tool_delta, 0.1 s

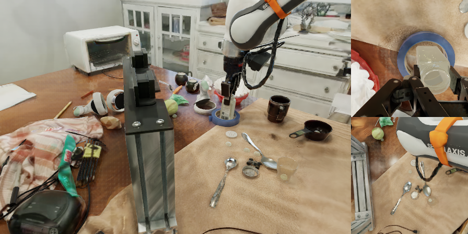R 197 384 762, 0 100 1, -53 1 -85, 42. Camera 474, 0 51 86, 100 0 0

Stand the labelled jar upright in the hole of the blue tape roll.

R500500506500501500520
